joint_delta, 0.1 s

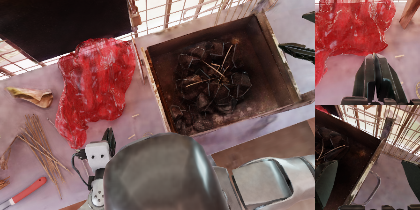R joints 8 -80 -58 5 36 49 81, 244 -338 240, 67 43 -60, 52 -86 -4, 82. L joints 23 61 -34 -53 -34 0 40, 183 109 62, 88 -24 -42, -23 -97 7, 1. Camera 103 3 691, 17 -5 -98, -30 -96 0

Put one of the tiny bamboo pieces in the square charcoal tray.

L454514509497469522471499
